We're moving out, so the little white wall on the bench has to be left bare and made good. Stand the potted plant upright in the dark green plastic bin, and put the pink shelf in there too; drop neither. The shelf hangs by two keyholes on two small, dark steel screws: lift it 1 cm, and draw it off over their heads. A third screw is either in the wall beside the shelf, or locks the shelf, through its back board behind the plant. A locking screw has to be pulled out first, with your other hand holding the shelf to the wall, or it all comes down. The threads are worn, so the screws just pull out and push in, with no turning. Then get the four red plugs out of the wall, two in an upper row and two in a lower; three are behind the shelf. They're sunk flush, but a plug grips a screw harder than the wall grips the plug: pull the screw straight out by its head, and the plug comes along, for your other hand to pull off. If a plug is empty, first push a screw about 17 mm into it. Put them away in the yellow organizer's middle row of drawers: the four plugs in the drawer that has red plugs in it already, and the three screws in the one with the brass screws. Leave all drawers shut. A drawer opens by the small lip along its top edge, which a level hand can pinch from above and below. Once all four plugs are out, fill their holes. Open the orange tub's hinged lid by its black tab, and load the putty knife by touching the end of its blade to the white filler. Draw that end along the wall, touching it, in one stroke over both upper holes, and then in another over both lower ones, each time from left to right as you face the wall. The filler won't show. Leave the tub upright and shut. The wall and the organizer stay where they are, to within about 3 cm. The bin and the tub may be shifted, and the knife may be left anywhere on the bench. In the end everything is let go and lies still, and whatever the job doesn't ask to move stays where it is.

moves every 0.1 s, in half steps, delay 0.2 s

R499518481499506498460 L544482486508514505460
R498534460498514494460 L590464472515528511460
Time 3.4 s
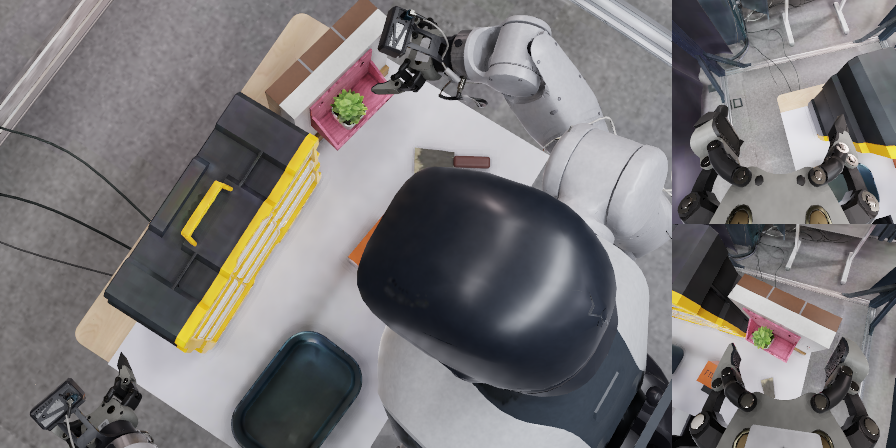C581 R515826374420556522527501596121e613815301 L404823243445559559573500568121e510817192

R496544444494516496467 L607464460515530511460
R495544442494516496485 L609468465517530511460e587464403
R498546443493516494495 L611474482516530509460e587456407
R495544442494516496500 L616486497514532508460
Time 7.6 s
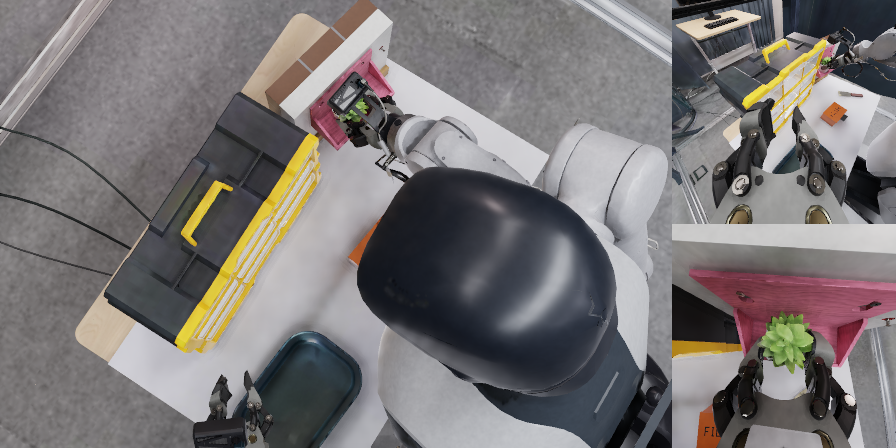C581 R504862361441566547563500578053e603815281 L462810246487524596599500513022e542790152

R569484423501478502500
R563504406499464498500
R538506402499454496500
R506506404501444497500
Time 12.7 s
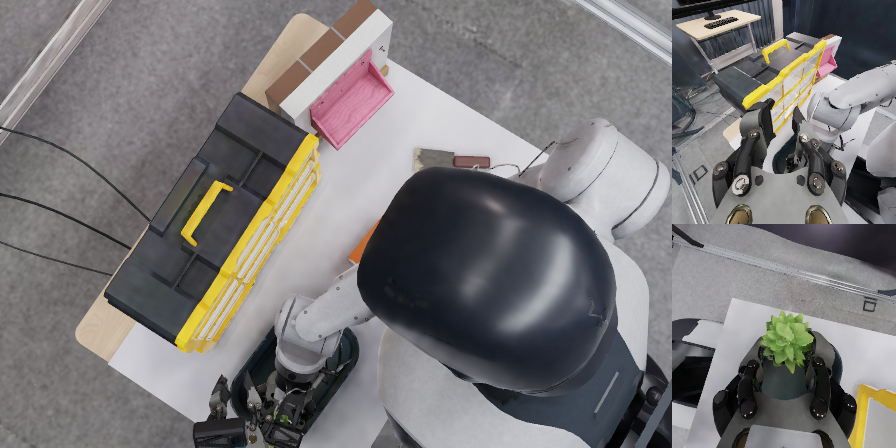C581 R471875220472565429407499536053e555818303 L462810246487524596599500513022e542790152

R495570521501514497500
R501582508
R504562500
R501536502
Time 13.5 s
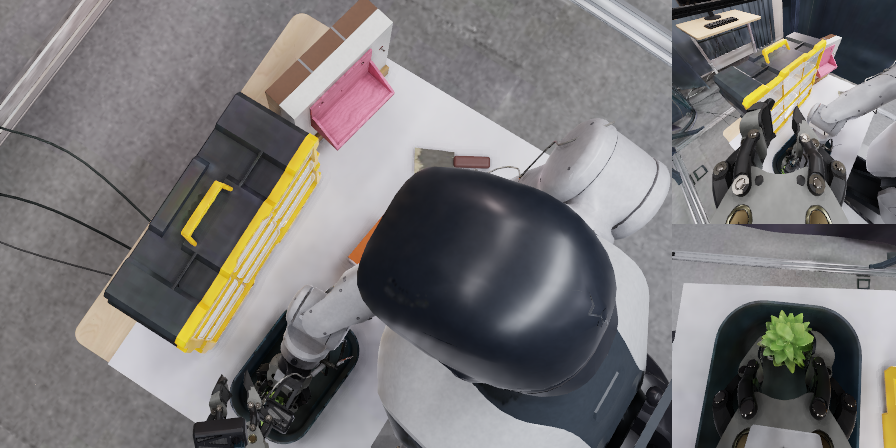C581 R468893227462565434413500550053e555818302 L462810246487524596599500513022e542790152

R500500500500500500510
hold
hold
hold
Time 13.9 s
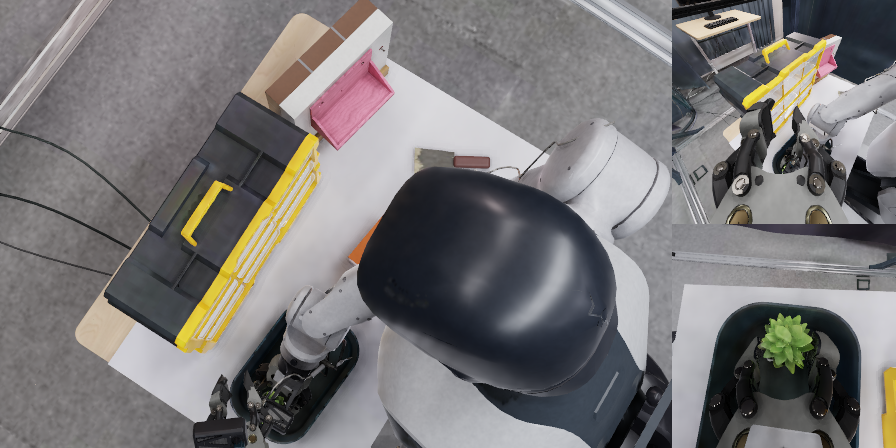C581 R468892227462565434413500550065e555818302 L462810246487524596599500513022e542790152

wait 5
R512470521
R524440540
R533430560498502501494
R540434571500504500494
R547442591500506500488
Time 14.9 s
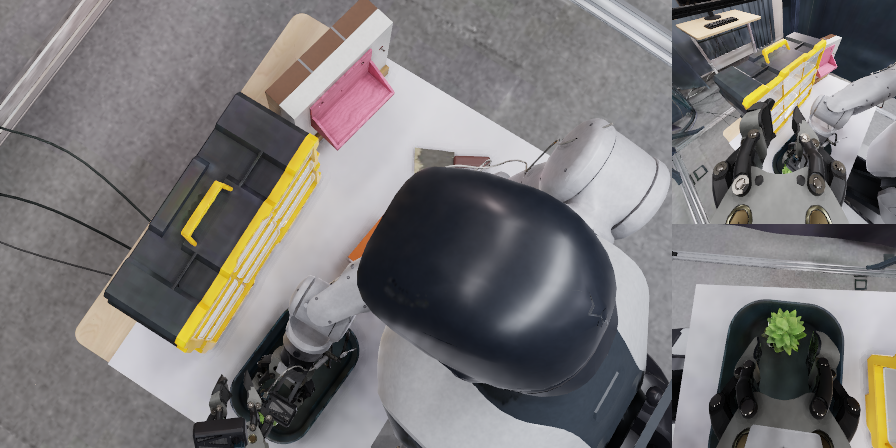C581 R470884232462565434413500550065e562820307 L462810246487524596599500513022e542790152

R554446604498508501488
R557452615500512500488
R557454615502512499488
R557460615502518499488
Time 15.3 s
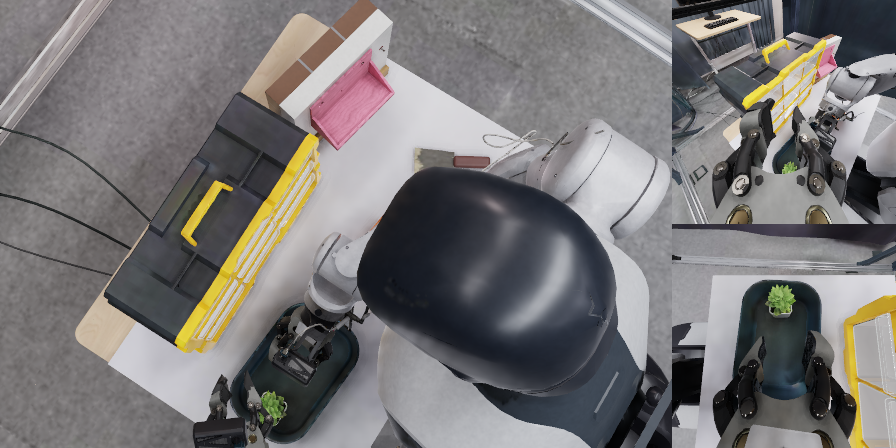C581 R479872250459565436416500554051e578821319 L462810246487524596599500513022e542790152

R555466618504526499488e604474538
R559476621503536497488e612466524
R559480621500542496488
R563486622502546495489
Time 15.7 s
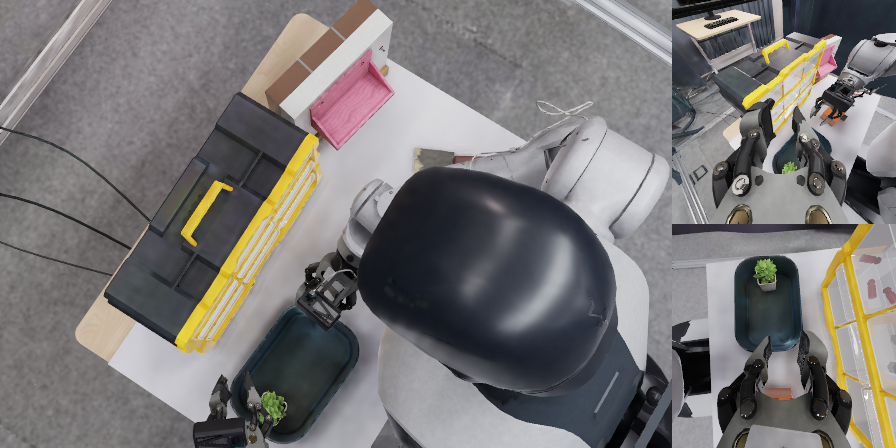C581 R488863273449565444426499567035e596816329 L462810246487524596599500513022e542790152

R561486622502548495493
R564488617502548493500
R561488620502550493500
R559490617502552493500e578444481
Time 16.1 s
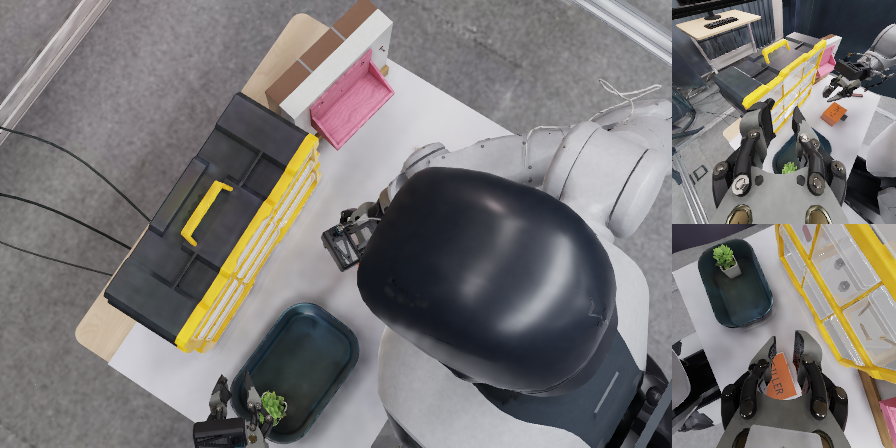C581 R498858298435567465453500588023e617807333 L462810246487524596599500513022e542790152

R559492617502554493500e568452466
R556494614500560494500
R551494613498562494500
R550494609498562494500
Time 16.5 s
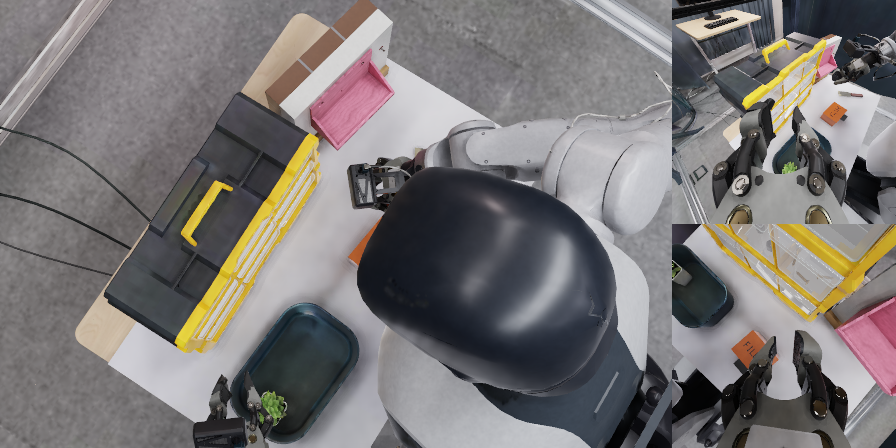C581 R508856324429570493490500600023e630797330 L462810246487524596599500513022e542790152

R550494614498562494500
R547494613498564494500
R546494615498564494500
R526496603497554497500
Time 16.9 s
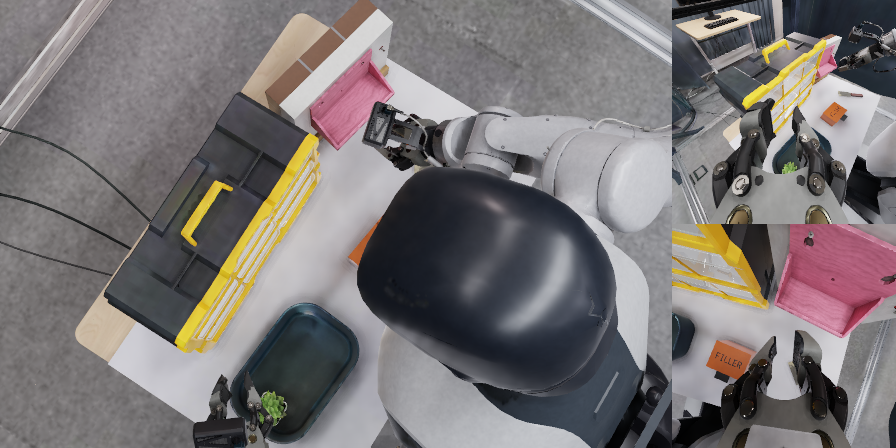C581 R517854345434572520530501596023e636795321 L462810246487524596599500513022e542790152

R511502596497546497500e451554489
R500502568497532497500e456544495
R494500545497520499500
R495500521500508500500
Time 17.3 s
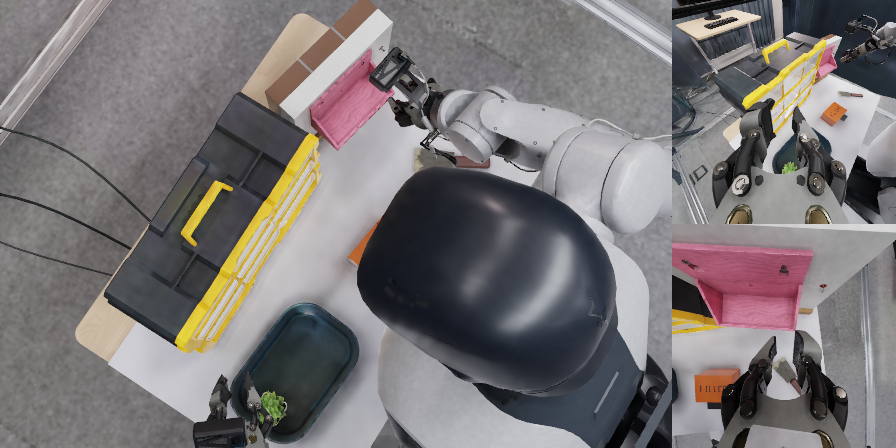C581 R524855367451576543566500575023e630802316 L462810246487524596599500513022e542790152

R499500509
hold
hold
hold
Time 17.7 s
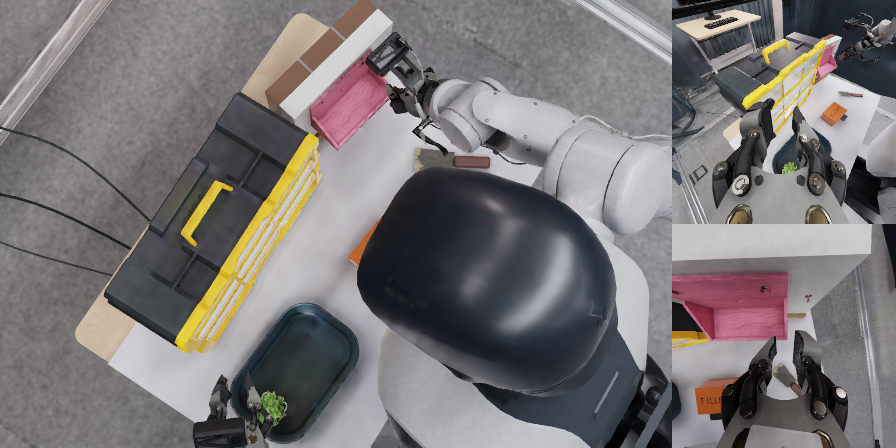C581 R523855372454576546571500571023e626806317 L462810246487524596599500513022e542790152

hold
R486526514
R473550530
R471550530
R475538524498502501500
R483518513
R493504503
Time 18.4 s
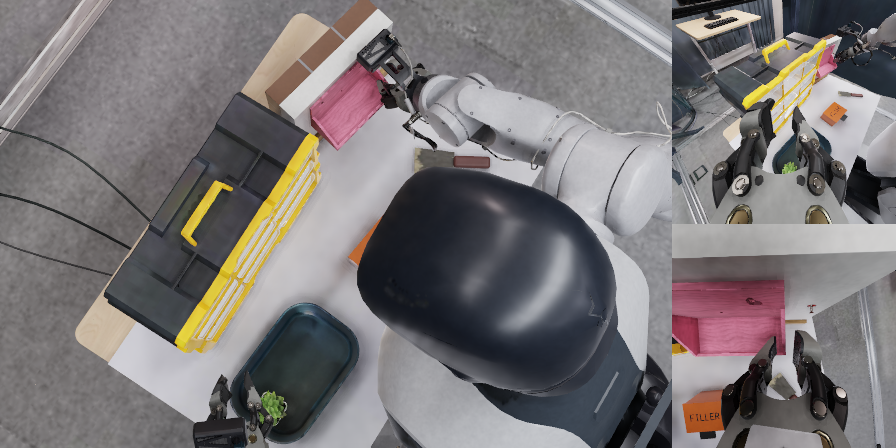C581 R519863377455576546571500570023e621809318 L462810246487524596599500513022e542790152

R497498499500500500477
R497500499500500500477
R497500499500500500488
R499498503500500500496
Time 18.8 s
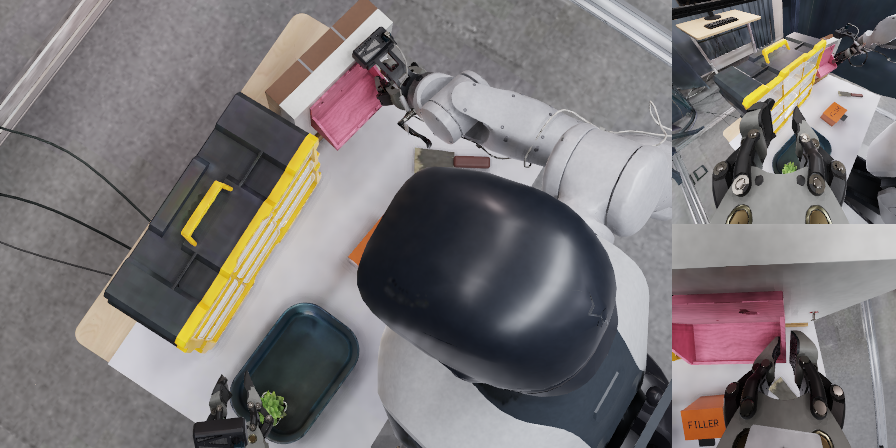C581 R518865378455576546571500570009e619810319 L462810246487524596599500513022e542790152

hold
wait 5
R499488503 L517518534494508500504
R499478503 L537536569487516499500
R499482503 L551538590485522499500e429504476
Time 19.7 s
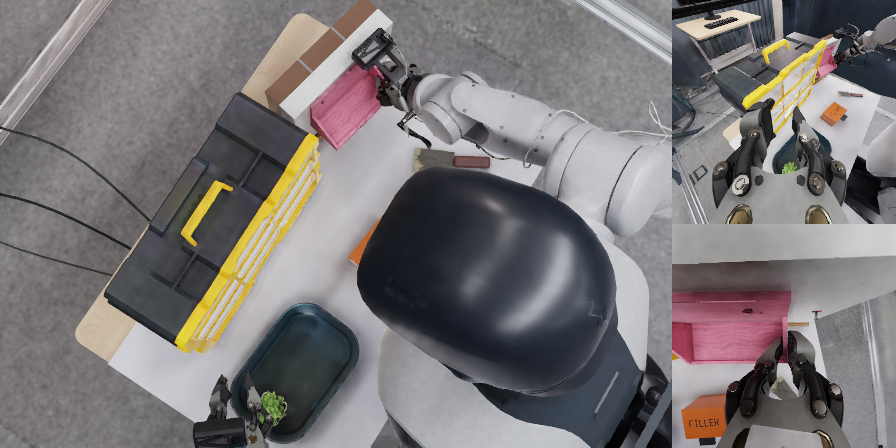C581 R518865377455577545571500570005e619810319 L463811247488525596599500513022e540790151

R499490503 L551538590485522501500e411504474
R508496493 L555542588483524500500
R518496485 L553542589483524500500
R538498464 L550534588485522501500
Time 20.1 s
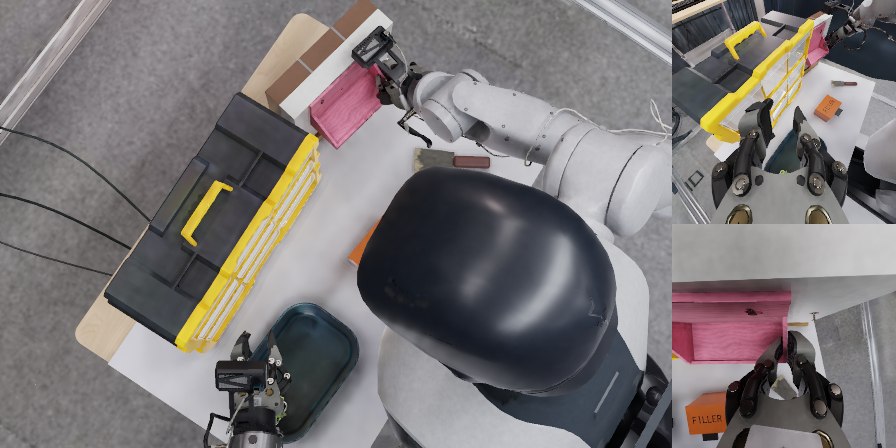C581 R518862377455577545571501570005e620809319 L472820263500536593600501500025e528793149

R552498450 L548532587484520502500e419542546
R546500429499490498496 L550526588482518505500e424546559
R535500418499482498496 L552522587482520505500
R511498410500470500496 L552512587482518505500
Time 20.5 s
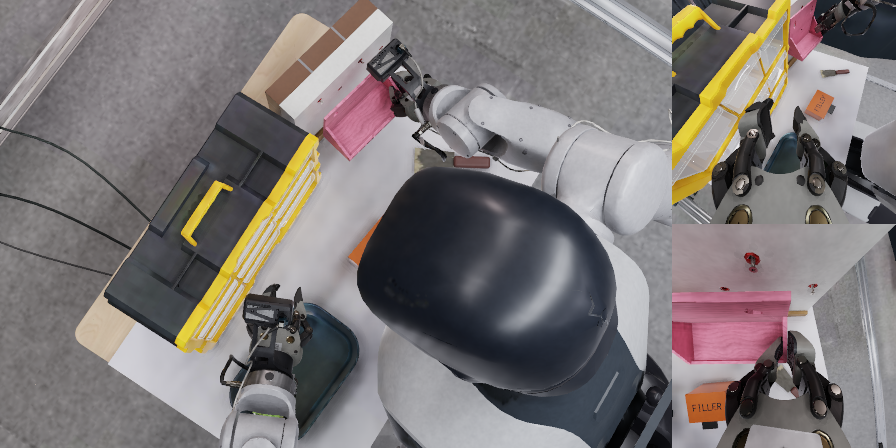C581 R525861370454576545570500571005e627805314 L482828280512549586599500486025e512801157

R495500408500460500496 L550506588481516505500
R489498421499462498496 L555500588481516507500
R490498433499468498496 L555500588483516506500
R491498454500478500496e508490503 L554502586481516507500
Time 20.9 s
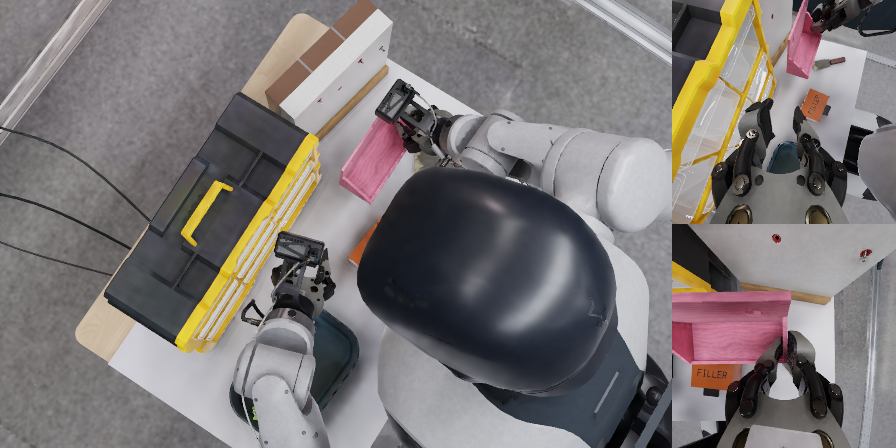C581 R526861353445576535553500585005e635797311 L492832296520562576597501474025e502811176

R495500470500486500496e504494499 L552504587479516506500
R497500486 L548500580483514506500
R497498493 L543500569485512506500
L530502546489508504500e458482565
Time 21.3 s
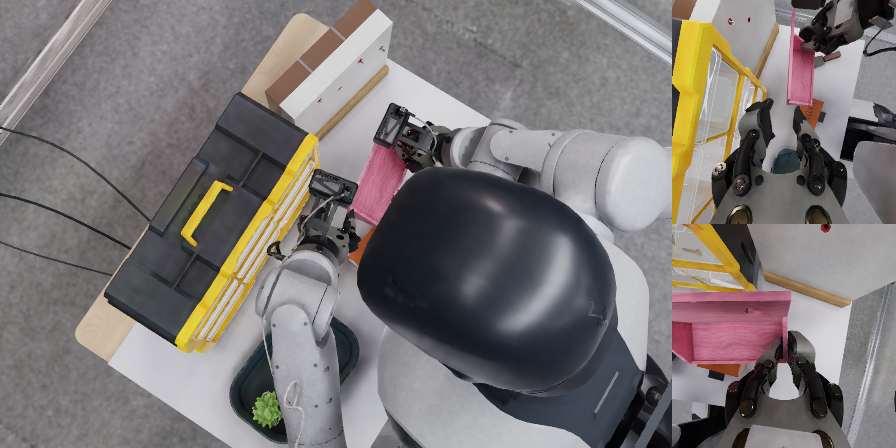C581 R525861345441576527541500591005e637795313 L502833313524574563593500464025e496815199

L518500532494506502500e451478540
L502502512
L500502504
hold
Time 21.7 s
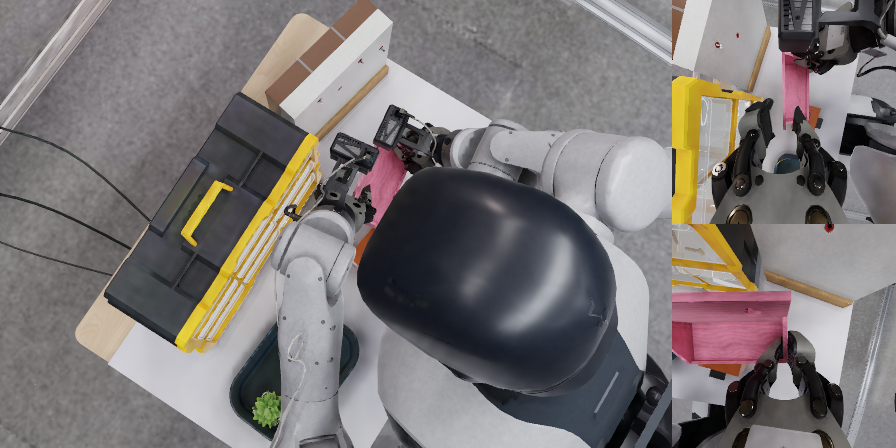C581 R524861344441576526541500591005e637795313 L508833321525578557591500459025e491813212

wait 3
L512526519
L522550536
L524554534497500499500
L519544527e496494519
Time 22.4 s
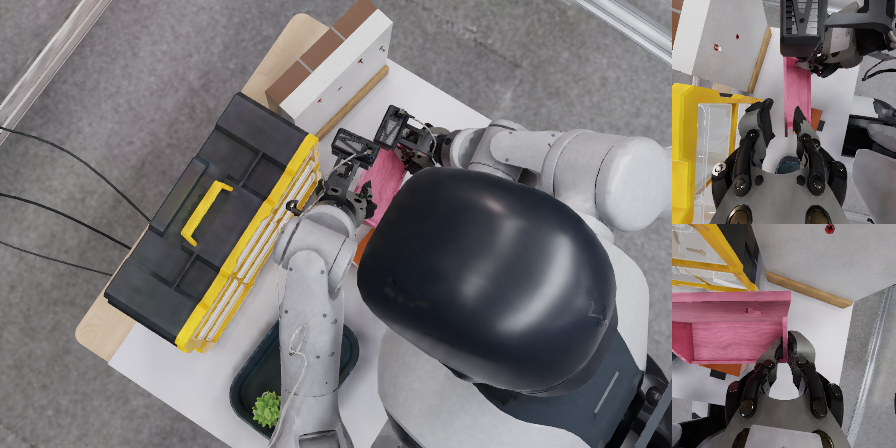C581 R524861344441576526541500591005e637795313 L508835323525578557591500459025e490813213

L508524516498500501475e491494510
L501508504499500503475
L500500500500500500486
hold
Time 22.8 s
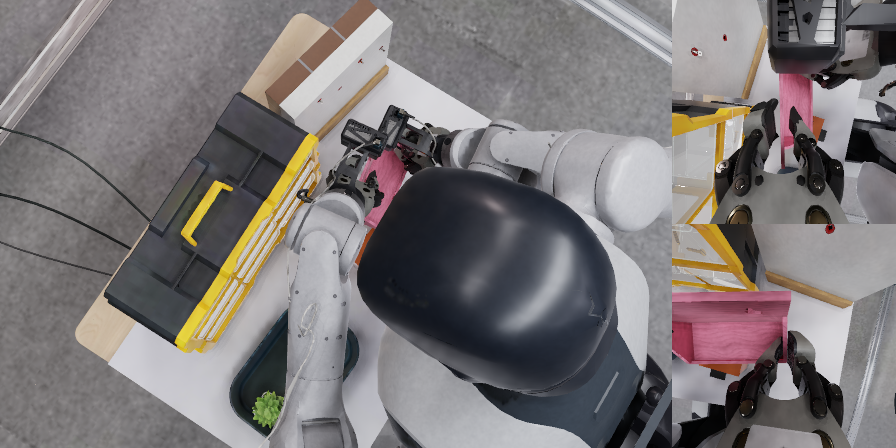C581 R524861344441576526541500591005e637795313 L512844329526579556591499459014e491812217

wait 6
R501500502500500500516
R501500502500500500516
R500500500500500500513
hold
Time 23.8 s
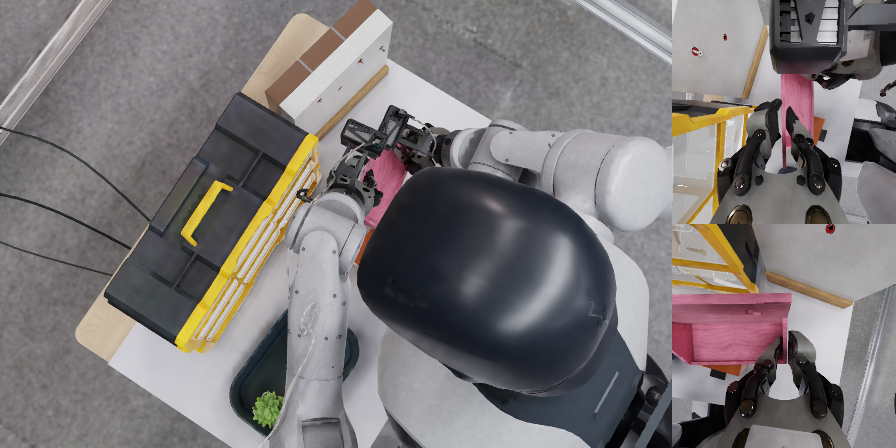C581 R524861344441576526541500591012e637795313 L512844329526579556591499459005e491812217

hold
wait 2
R522482492498504505500
R546462485498506511500
R552470480488516526500 L480504458500502500496
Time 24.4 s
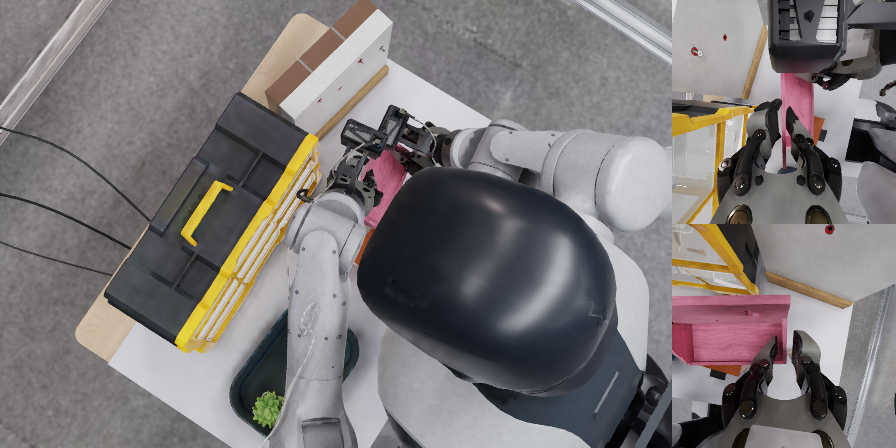C581 R524861344441576526541500591019e637795313 L512844329526579556591499459005e491812217

R549486482480524538500 L460508417500506500496
R525502488467528542500 L446512396499506503496
R497506493457526544500 L448508398501506502496e463482396
R478502500456524547500 L453506398500506500496e465474396
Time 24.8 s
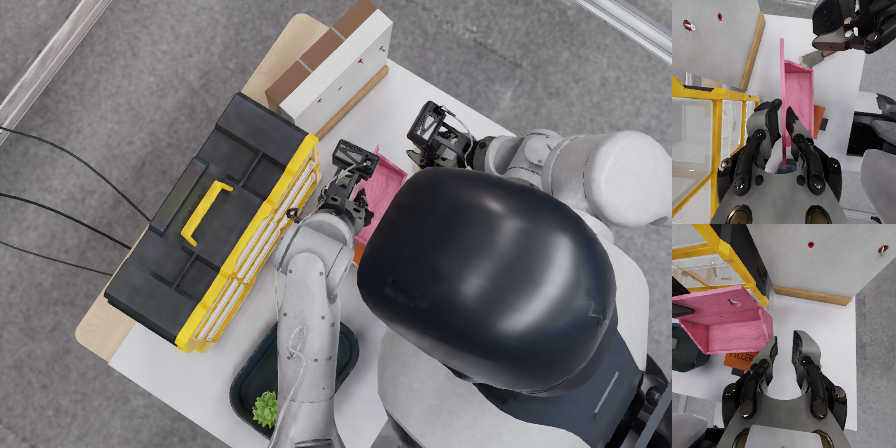C581 R531853341426562527548521585019e645782301 L507845318527579555590500456005e488812207

R470498501458524548500 L448510396498508501496
R467500498459524545500e469542463 L451510399500508500496
R462500491457522544500 L448510398500506500496
R454500485458518542500 L452512401498504501496
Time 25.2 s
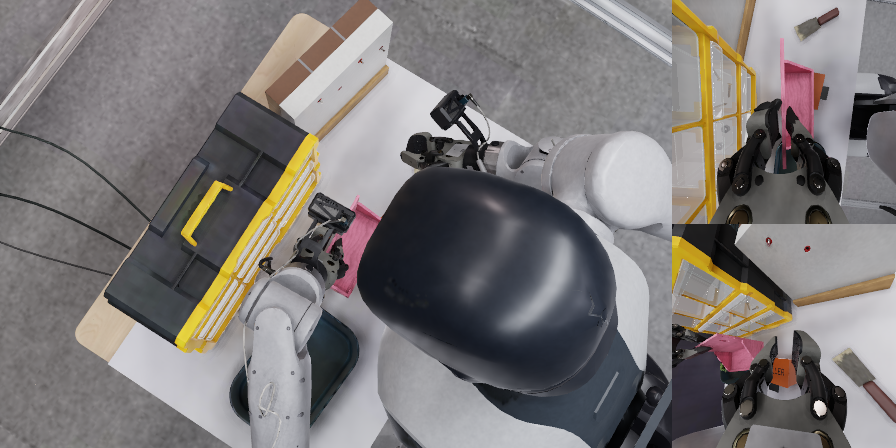C581 R526852339412542523546562563019e642786293 L497847298530579554587500451005e482807186

R448500481461514538500 L451516405499504503496
R438500472464508535500 L458518411500506500496
R432500468465506532500 L457522414
R427500466465504532500 L457524416498502501496
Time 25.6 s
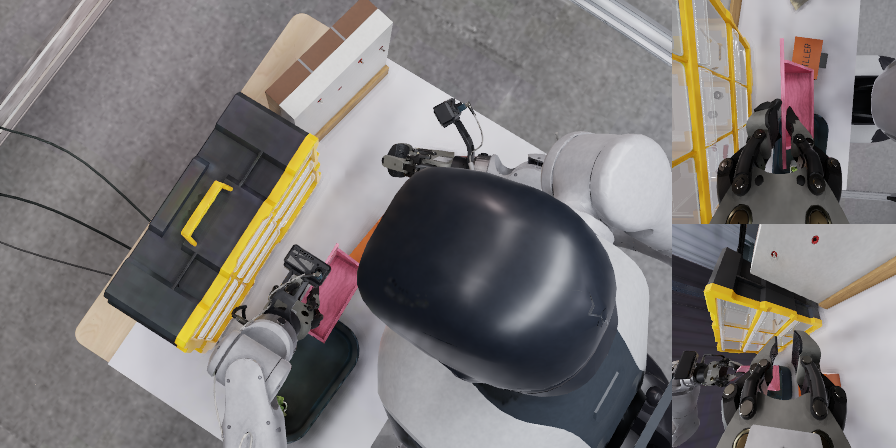C581 R517852336406522525530588536019e635794288 L489849279533578553585500447005e480797168

R426498464467504532500 L457528416496504501496
R436500466471502526500 L463524426
R444498470474502523500 L467520435498502501496e485442465
R461498481482502515500e463522486 L479514457e479450478
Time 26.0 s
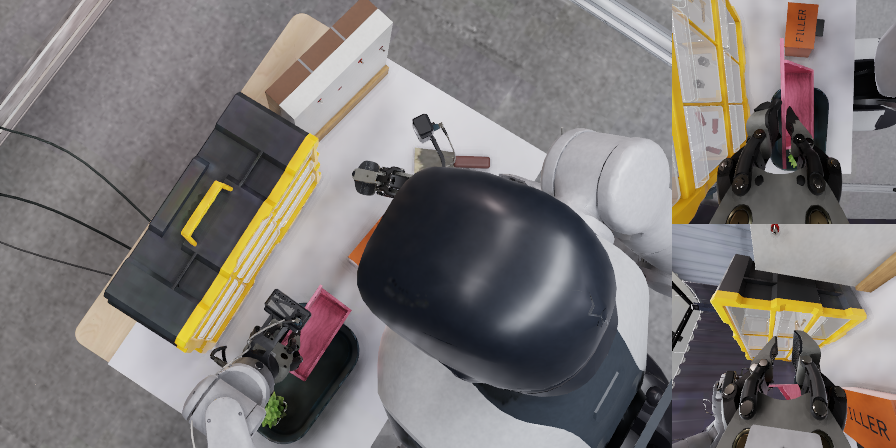C581 R504852329403507524510599512019e626803287 L481853263535578552583500444005e480787156

R474498487489500511500 L482512468
R488500496494500507500 L491504488
R496500500 L496502495
hold
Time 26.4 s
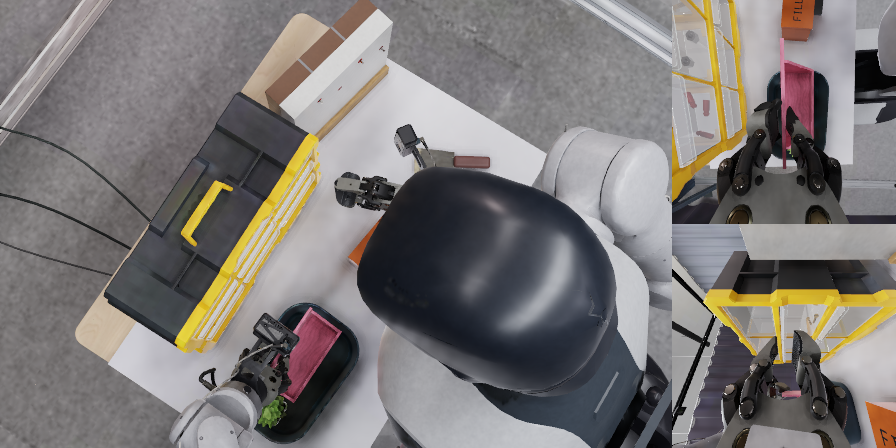C581 R497852325403500525500600501019e620807285 L477856255535578551582500443005e478780152

hold
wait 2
R475498503 L499528498
R454498509 L501558497
R446496510 L509572496
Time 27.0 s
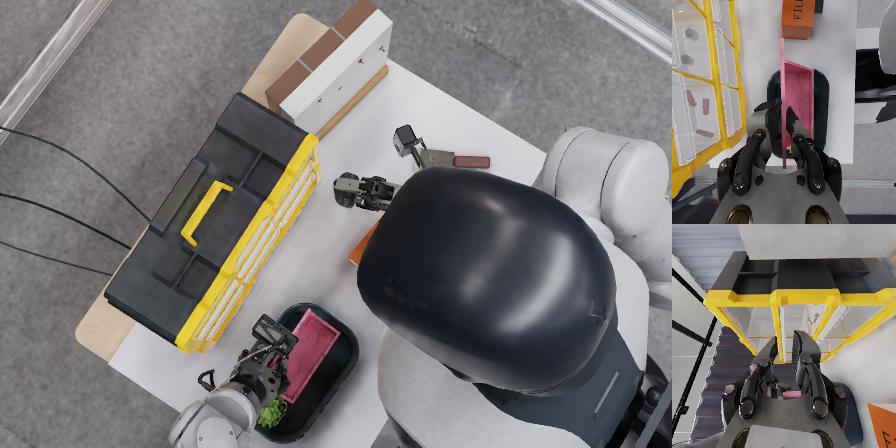C581 R497852325403500525500600500019e620808285 L477856255535579551582500443005e478780152

R450496510 L510570498e498522518
R460498509 L506558500e490512519
R469498508 L504546499
R484500504 L501532504
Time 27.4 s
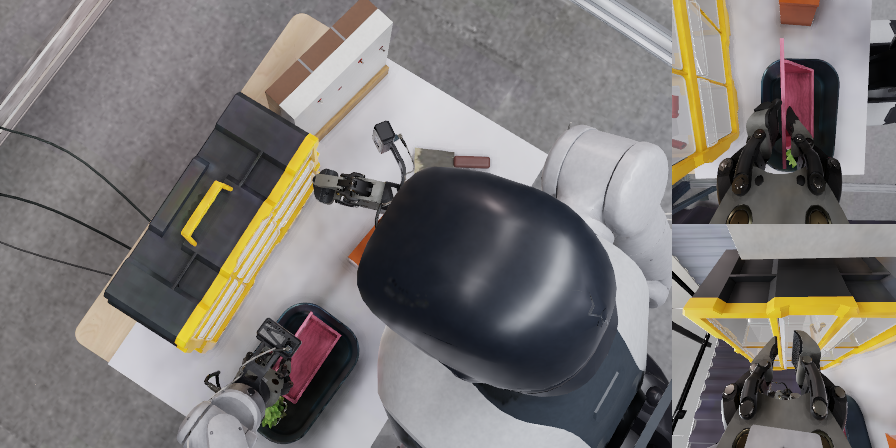C581 R487851327403499524500600500019e613812286 L478870254535579551582500443005e479785155

R494500502 L501524504
L500512504e490498508
L499504503e489494504
R500502500502500499480 L500500500500500500516
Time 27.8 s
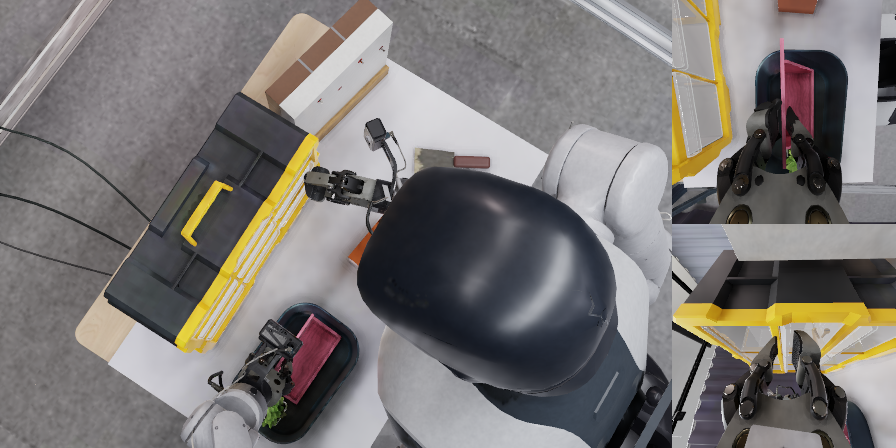C581 R484851328403499524499600500019e611814287 L478876254535579551582500443005e479787157

R500502500502500499480 L498498501500500500516
R500500500500500500490 L500498500500500500512
R500498500500500500492
R498498501500500500492
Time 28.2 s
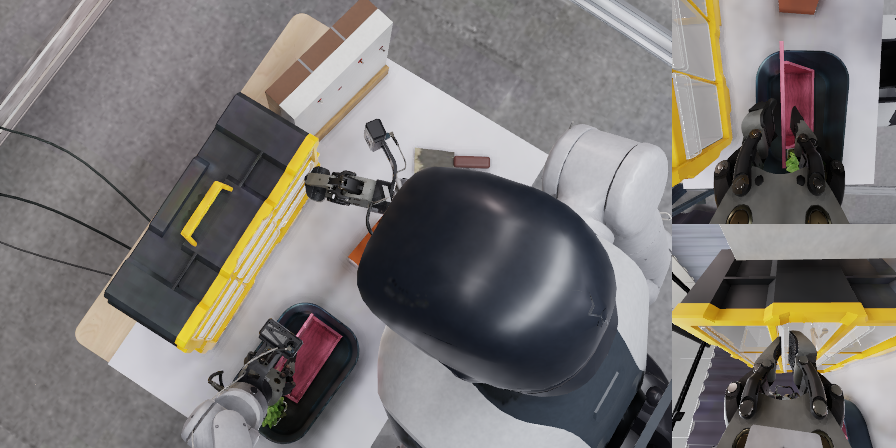C581 R484852328403500524500600501009e611814287 L478876254535579551582500443018e478786157

R498498501500500500492
hold
R514498492 L487472483501498502500
R526498484 L474444465501498504500
R547498472 L463442469506492528500
R559498465 L463448486512486549500
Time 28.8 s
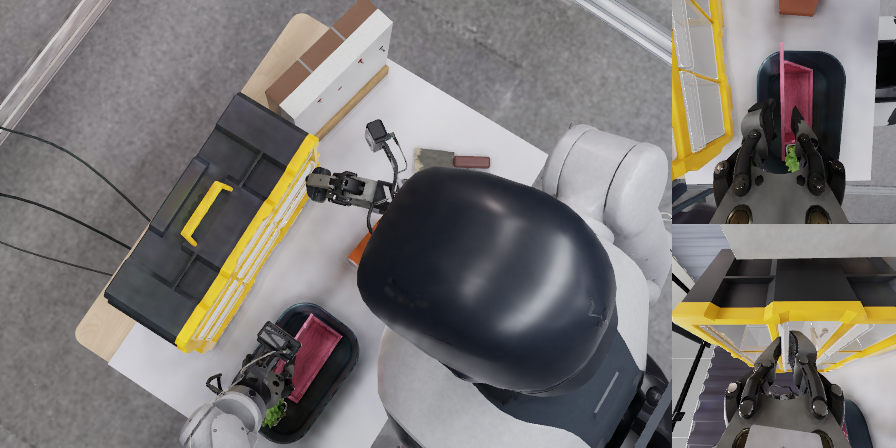C581 R486852327403500524500600500009e612813286 L476872252534579551583501444018e477783155

R566500460 L481454490513484557500
R566500460 L480458493515482563500
R561500464e534462470 L486462497516484565500
R554500467e528464472 L489466500515482563500
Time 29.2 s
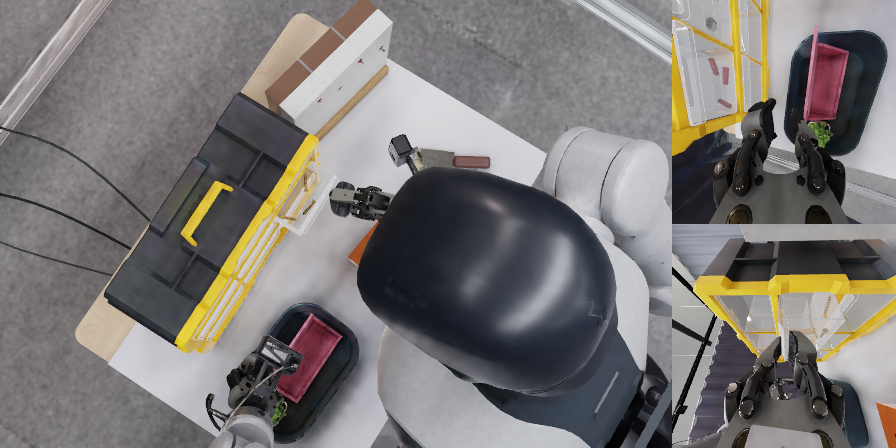C581 R497852320403499524500600500009e619807282 L466862250496579561582538456018e479769146

R538500477 L493474509517482562500
R524500484 L492480518519480561500
R512500493 L492492524519478561500
R506498498 L492498531517478562500
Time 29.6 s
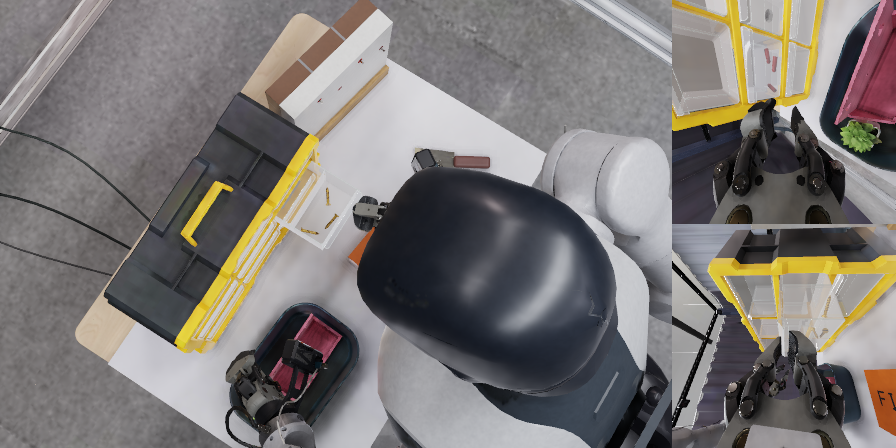C581 R506852314403500524500600500009e624801278 L460853251452557566556578474018e485773144

L494504530514482554500
L494506528511484547500
L494506517508488533500
L497504514505494519500
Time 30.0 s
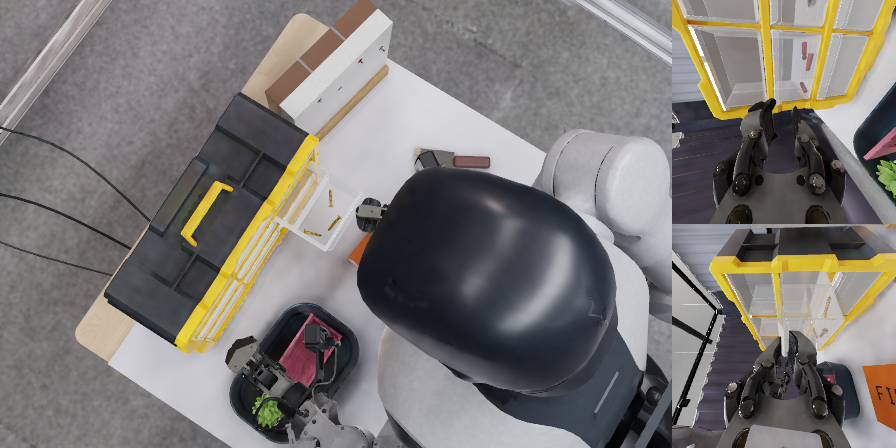C581 R506852314403500524500600500009e625801278 L457850256427525563523597489018e496791150

L496504506501498508500
L499502503
hold
hold
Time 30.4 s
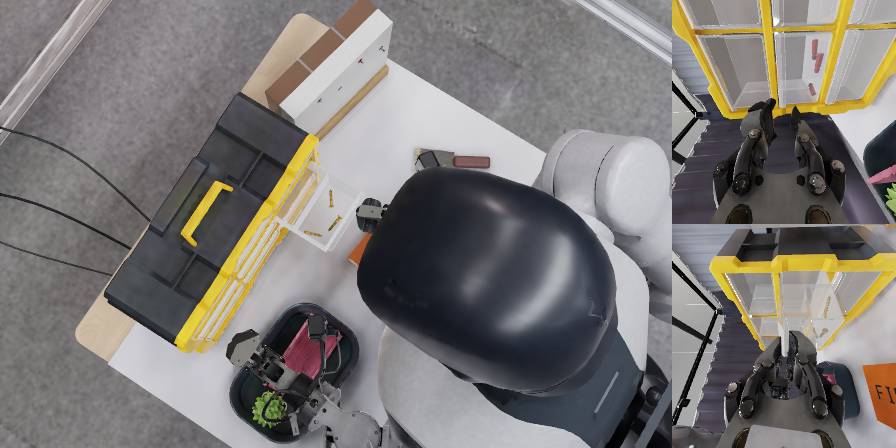C581 R507852314403500524500600500009e625800278 L456851259420509560507600494018e502800157

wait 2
R500500500501500502514 L483504513
R500500500501500502512 L465508526
R520500514505502496506 L457504529
R540502526510506492500 L461502528503498501500
R544500549522512485500 L472502521
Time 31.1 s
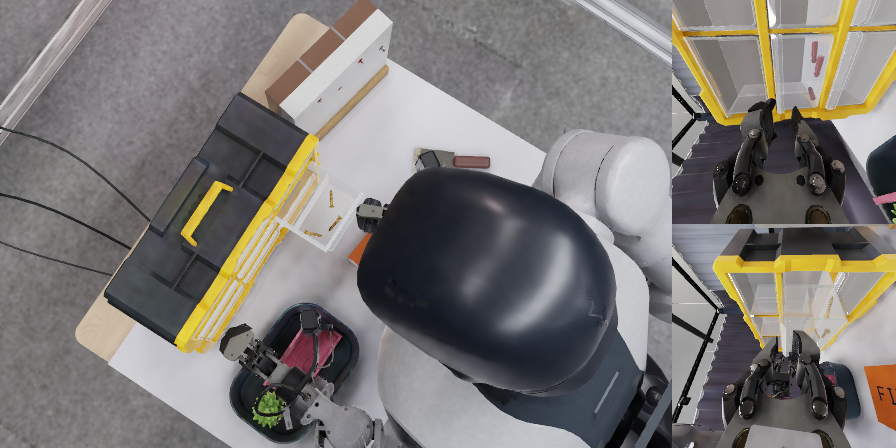C581 R507851314403499524499600502018e625800278 L452852262421510560508600494018e500801159

R536496566531516480500 L477502517e477506517
R526492576534518476500 L486502509e476500511
R522494575533518475500 L495500504
R507490576538518471500 L499502498498500501481
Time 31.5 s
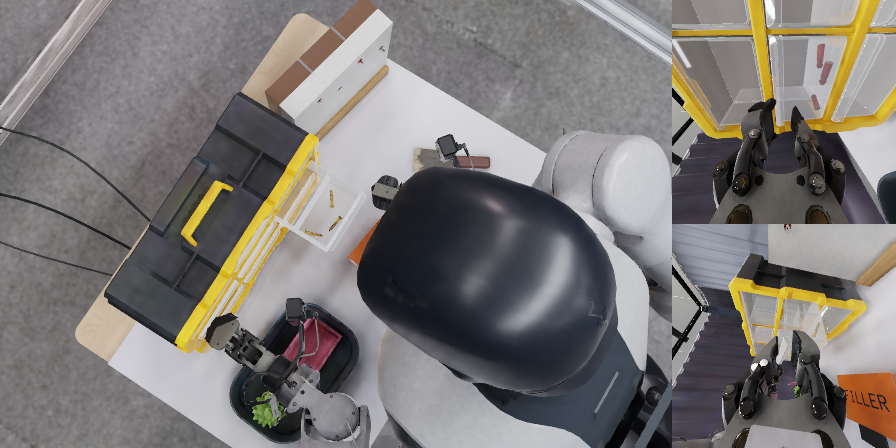C581 R514849325405504532511597520017e628797276 L447852266420509559507600495018e498803162

R492488576542516465500 L497502497498500501481
R473482575545514461500 L497502499498500501491
R460478575547514461500 L499504498498500501494
R448478565539512468500 L499504498498500501494e484496502
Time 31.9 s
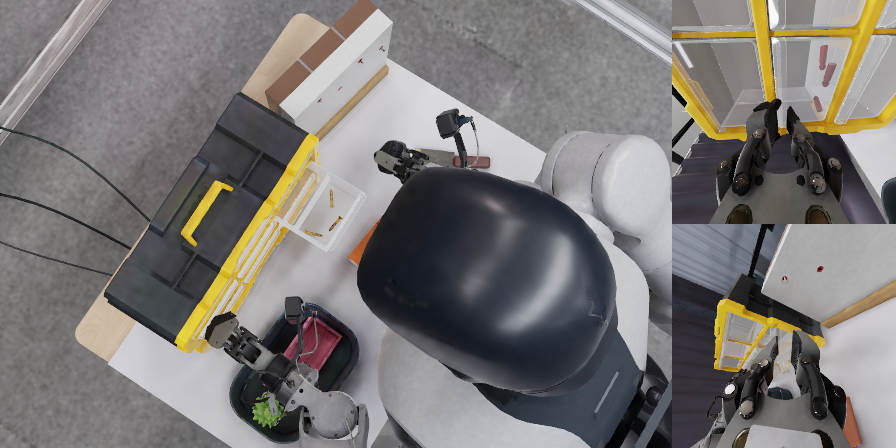C581 R515848338411513543533585542017e626796272 L447852266420508559507600496006e497803163

R440482551529510476500 L499504498498500501494e482494503
R441490535520506484500 L514504491
R445496525511504489500 L527504481
R463504514506502493500 L546504468
